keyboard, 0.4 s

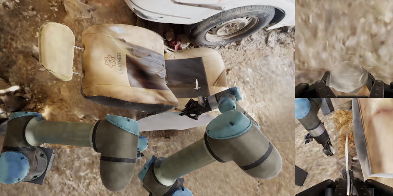R 440 1136 180, -67 71 -23, -5 27 96, 6. L 179 1382 12, -4 100 0, -98 -4 -19, 67. Camera 1481, 20 95 22, 98 -20 0

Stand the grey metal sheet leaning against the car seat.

R> d4 f7 w14 k3 j1 x6 L> d21 f14 w15 l1 x17
